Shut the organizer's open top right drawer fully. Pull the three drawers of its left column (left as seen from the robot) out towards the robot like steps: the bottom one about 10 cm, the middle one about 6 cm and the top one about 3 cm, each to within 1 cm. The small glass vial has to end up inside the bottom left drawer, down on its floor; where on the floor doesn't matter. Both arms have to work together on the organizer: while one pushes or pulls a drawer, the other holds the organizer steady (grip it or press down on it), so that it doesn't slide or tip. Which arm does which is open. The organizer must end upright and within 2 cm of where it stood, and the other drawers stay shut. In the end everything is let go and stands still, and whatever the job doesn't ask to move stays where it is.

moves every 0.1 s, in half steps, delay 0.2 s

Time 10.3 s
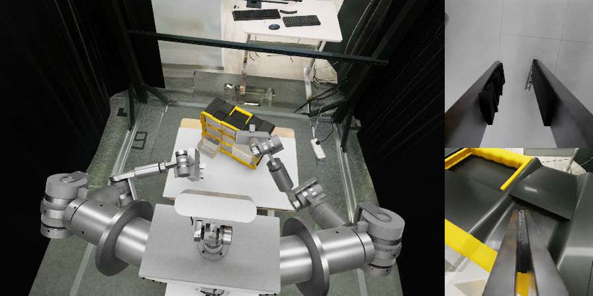C559 R545770442503561579600500496000e595771343 L478831407522597514498515401026e387774369

L504522490489522523500
L504536493492514514500
L503534494496508507500
L503528497
L499516499
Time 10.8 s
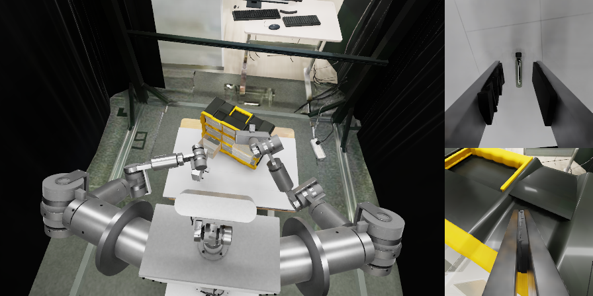C559 R545770442503561579600500496000e595771343 L479837404501600500475500403026e404765376

L499504499
hold
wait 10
L497512503500494500500
L496524504501490501500
L496530501500492503500
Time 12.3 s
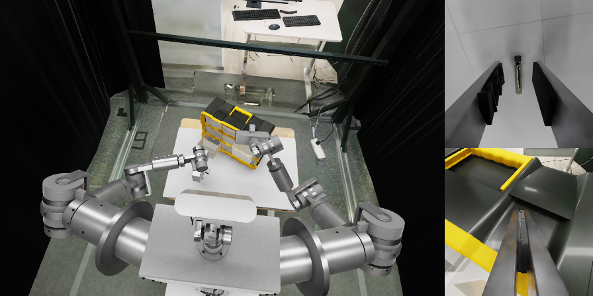C559 R545770442503561579600500496000e595771343 L479840404501600500475500403026e404766375

L497536500499494501500
L497524500
L499512499
L500506500500500500481
L500502500500500500481
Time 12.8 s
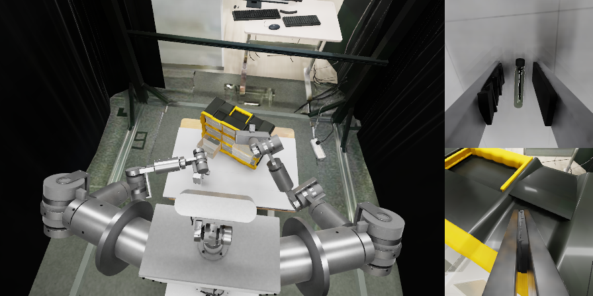C559 R545770442503561579600500496000e595771343 L478847404500600500481500402026e405767373

hold
hold
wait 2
L500488500
L500476500
L502448507501496499500
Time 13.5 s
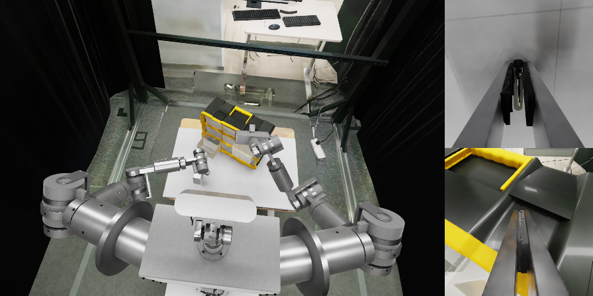C559 R545770442503561579600500496000e595771343 L478847404500600500481500402008e405767373

L503426511501492496500
L509412531505478489500
L513404549508464483500
L515412562510456479500
L518422570510450476500
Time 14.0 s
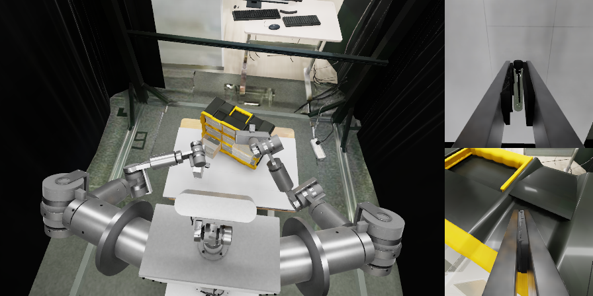C559 R545770442503561579600500496000e595771343 L479829409505600503494503400008e403765376

L518442570510450476500
L517454569511450477500
L514470569511448477500
L517482569510450476500
L515494565508450477500
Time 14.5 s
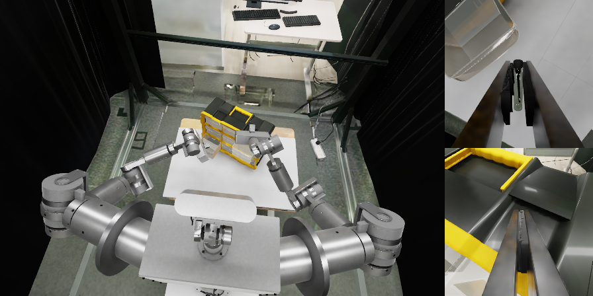C559 R545770442503561579600500496000e595771343 L484812429522595521543510410008e401765377

L514504566510450479500
L512508556508458480500
L511510547507464482500
L508508532505476489500
L503506517501486496500
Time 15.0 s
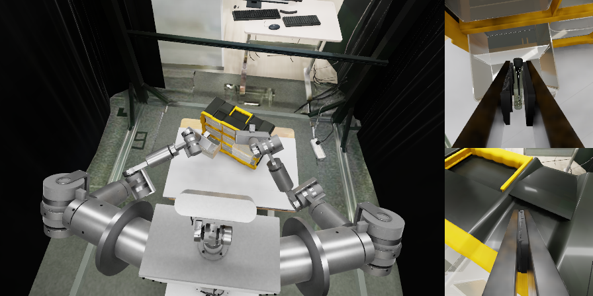C559 R545770442503561579600500496000e595771343 L489811447528587541579503439008e403768373

L502502507500492497500
hold
hold
hold
hold
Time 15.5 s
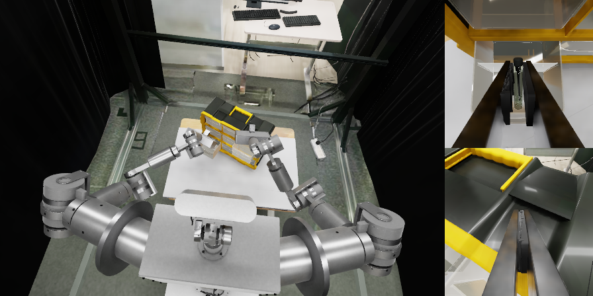C559 R545770442503561579600500496000e595771343 L489812450527585545585501447008e404769371

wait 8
L501514499
L500530497
L499548496
L500562497
L499566499
L499564499
L499546499
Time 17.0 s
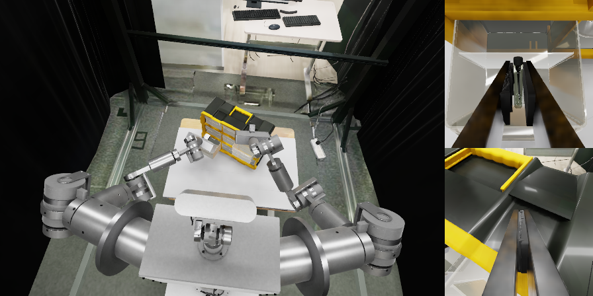C559 R545770442503561579600500496000e595771343 L490823450528585545585500447008e404771369

L499530499
L500514497500500500510
L500502497500500500510
hold
hold
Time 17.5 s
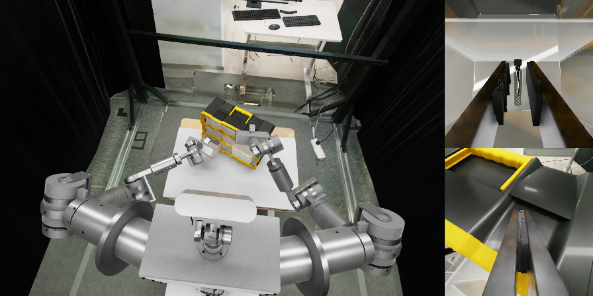C559 R545770442503561579600500496000e595771343 L489832450528585545585501447016e404773366

hold
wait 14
L500486500
L500472500
L500442503
L500416503
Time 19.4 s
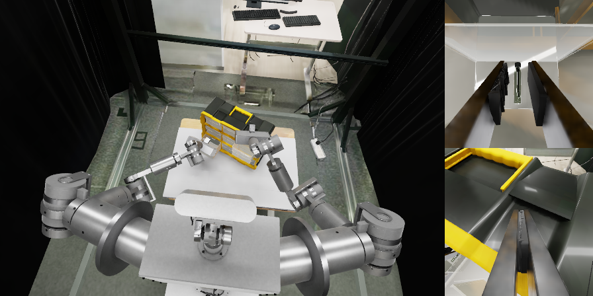C559 R545770442503561579600500496000e595771343 L489830450527585545585501448018e404773367

L503418503503500497500
L503430503506500497500
L501458504514500491500
L501482504522500486500
L499496501534500480493
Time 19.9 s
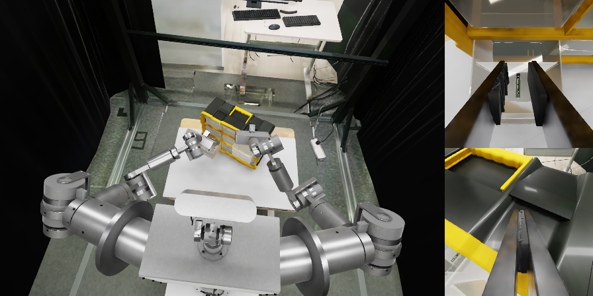C559 R545770442503561579600500496000e595771343 L490811450529582549585501447018e403772368

L500498503543500473493
L499504499548500471494
L497506497548500471500
L500506500541500475500
L501506501534500480500
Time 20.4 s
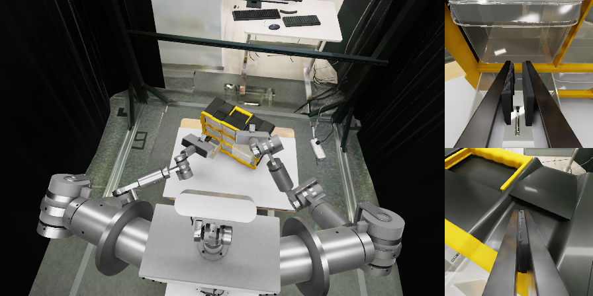C559 R545770442503561579600500496000e595771343 L491807452546546576585500448007e390784352

L509504517521500487495
L517506528510500493495
L519492532
L516492529
L510488515
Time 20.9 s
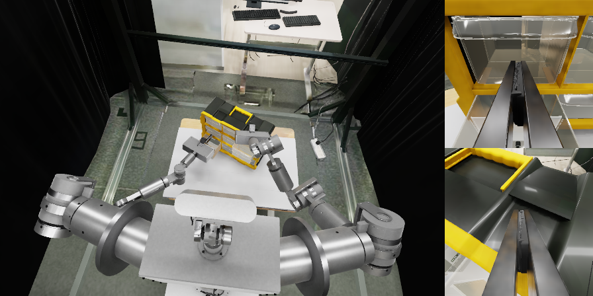C559 R545770442503561579600500496000e595771343 L494807457552520583585501447000e392788340

L501488504
L500492500
L499494499
L490496485
L480498469
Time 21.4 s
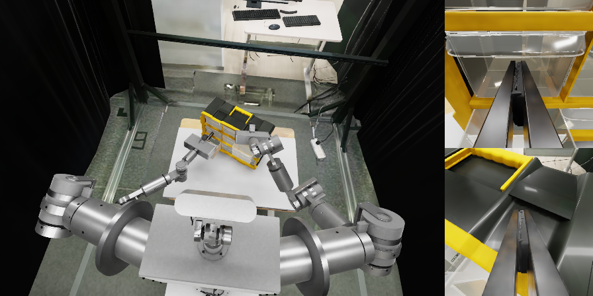C559 R545770442503561579600500496000e595771343 L495805460552520583585500447000e394787342

L473500457
L470500448
L474500458
L481500471
L491498486
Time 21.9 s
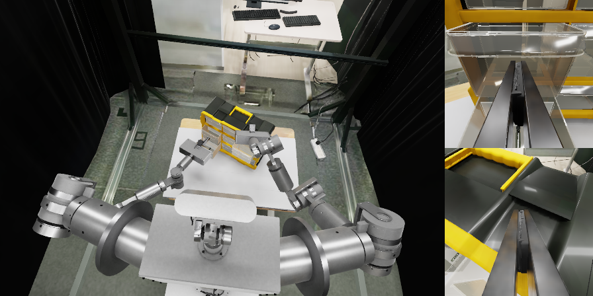C559 R545770442503561579600500496000e595771343 L489805450551520583585500447000e387790335

hold
hold
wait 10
L500510500
L499520499497498500500
L490518485
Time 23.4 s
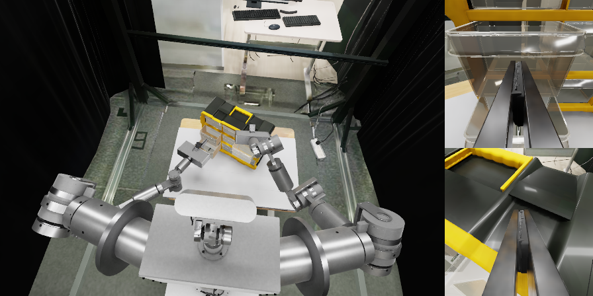C559 R545770442503561579600500496000e595771343 L487805447552520583585501447000e385791331

L483512469
L478498465
L477484464
L484454473
L490430482
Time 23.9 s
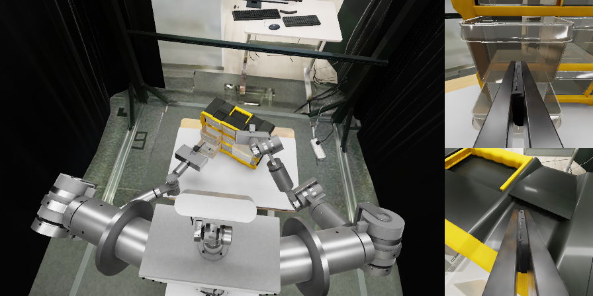C559 R545770442503561579600500496000e595771343 L484805441551521584585500448000e382792327

L504432501
L514442520
L530452549
L546462573
L548470577
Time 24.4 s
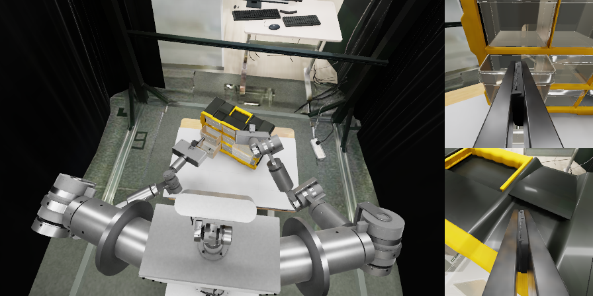C559 R545770442503561579600500496000e595771343 L484789442551521583585500448000e380791333

L545480572
L530486549
L519490529
L509494514
L500492503
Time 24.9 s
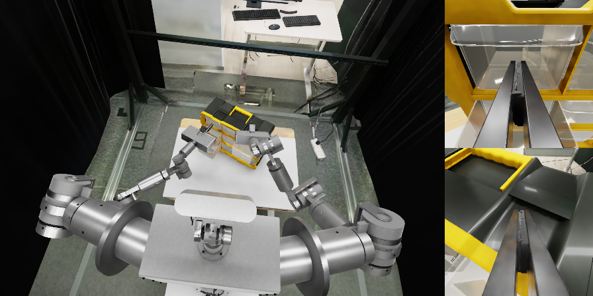C559 R545770442503561579600500496000e595771343 L495782459551521584585500448000e392786348

L500494500
L500498500
L490498485
L481500471
R500504500 L481502471
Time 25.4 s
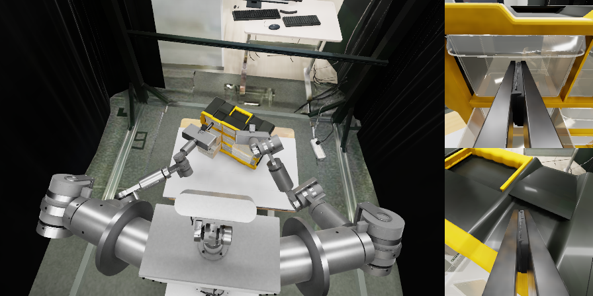C559 R545770442503561579600500496000e595771343 L495781459551522583585500448000e392785349

R500504500 L484502473
R501504499 L493502485
R501504499
R501504499
R501504499
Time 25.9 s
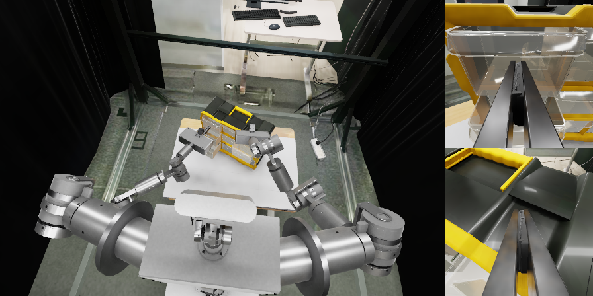C559 R545770442503561579600500496000e595771343 L491781453551521584586500448000e388787345

R501504499
R501504499
R501504499
R501504499
R500504500
R500504500
R501504499
R501504499
R501504499
R501504499 L500508500
R501504499 L500518500503502500500
L490516487
L480512475
L484510456
L485510441
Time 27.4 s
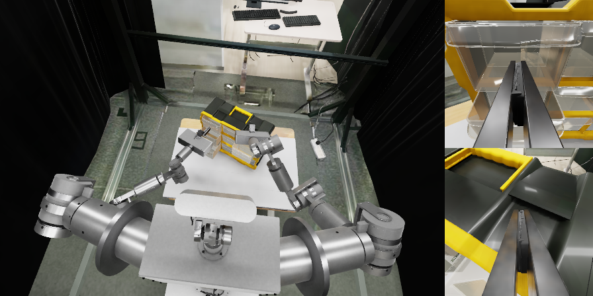C559 R545770442503561579600500496000e595771343 L490783451552520583585500447000e387788341

L507510418
L530508403
L542510396500500497500
L548510393
L561512403
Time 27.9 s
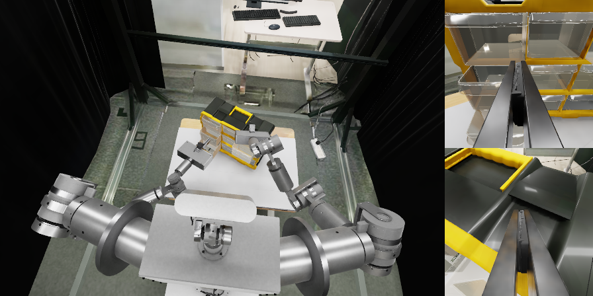C559 R545770442503561579600500496000e595771343 L493784430552519584585501447000e387791327

L575510411
L588508427501500499500
L600506441
L593504456e562484516
L580504469e551484530
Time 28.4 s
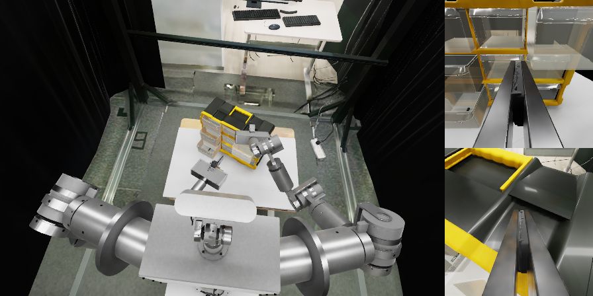C559 R545770442503561579600500496000e595771343 L513786407552518584585500448000e400791311

L553500482
L530500490
L514502494
Le499500513
Le496502513
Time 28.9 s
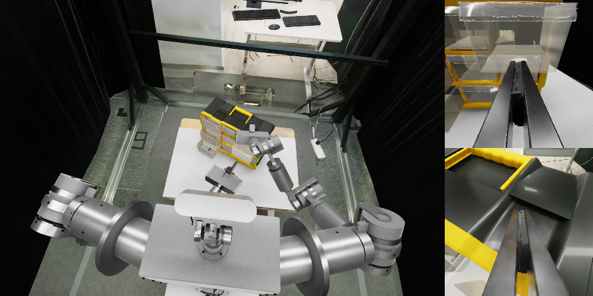C559 R545770442503561579600500496000e595771343 L528786400552518584585500447000e412787314

hold
hold
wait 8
L503500511503500500500
L507500524
L516500538
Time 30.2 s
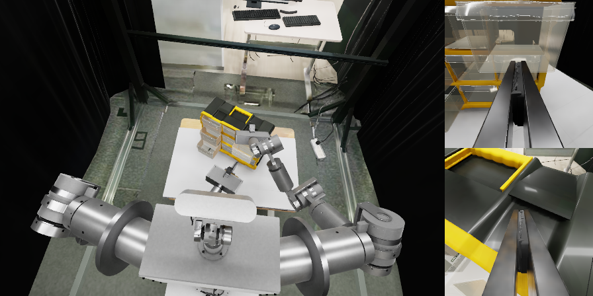C559 R545770442503561579600500496000e595771343 L529786401552517584585500447000e413787317

L523498548500498500500
L525496546e522484561
L526498545e519482563
L528494546
L526496542
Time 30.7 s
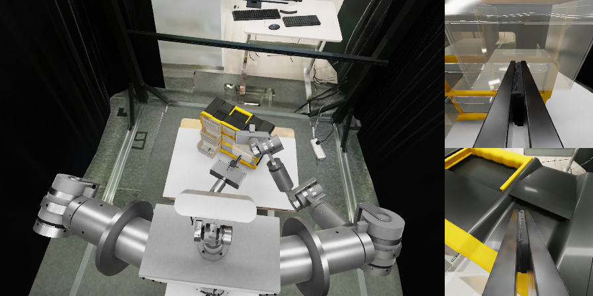C559 R545770442503561579600500496000e595771343 L534787412551517584586500448000e417784327

L526498542
L525496544e522476549
L526496542e522472552
L527496543
L522494535
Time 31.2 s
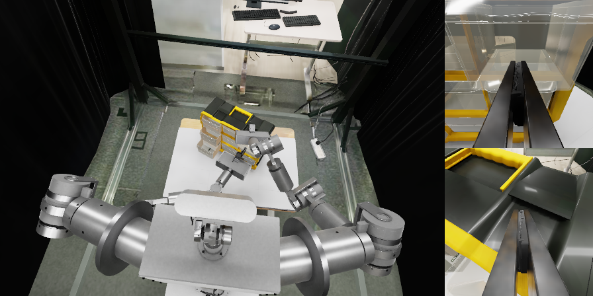C559 R545770442503561579600500496000e595771343 L541787423551517584586500448000e424778338

L516496527
L512498517
L506498508e502490521
L503498506e499492521
L501498504
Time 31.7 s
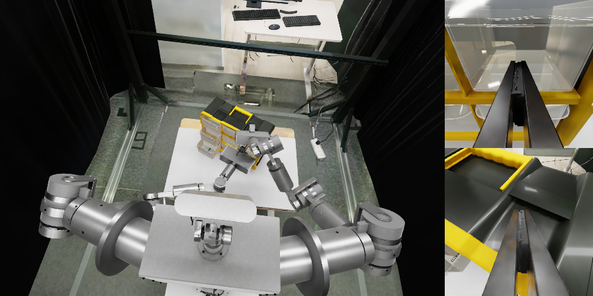C559 R545770442503561579600500496000e595771343 L546787431551517584586501448000e428773344

hold
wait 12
R500494500 L493500487
R500484500 L486500475
R500462492500500500514 L467502445500500500518
R500446486500500500509 L452502420500500500518
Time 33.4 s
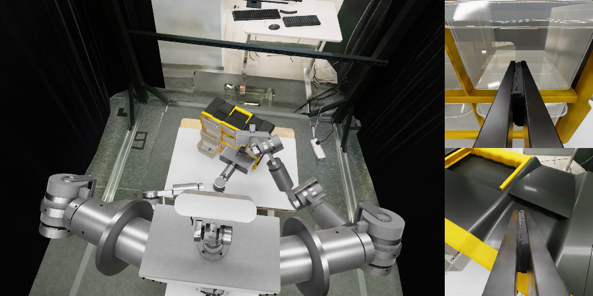C559 R545769442503561579600500496000e594771344 L545786429551517584586501448000e426774345

R498448467500500500524 L448506413500500500540e441540463
R496454449500500500523 L446506412500500500539e442536465
R495466442500498500532 L462504438500502500527
R495472439500498500528 L478504465499502501514
R498482456500500500515 L491502483
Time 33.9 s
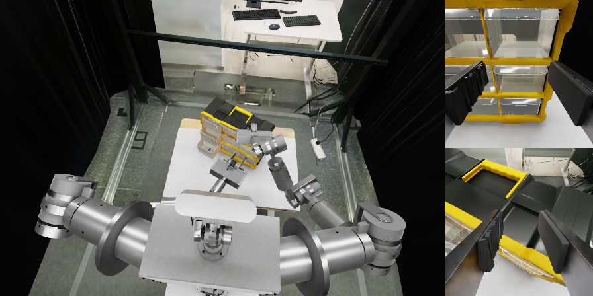C559 R545757433503562579600500496043e591768345 L533786409551516585586500448062e414783336

R497488475500500500510 L499502496
R497496489
hold
hold
hold
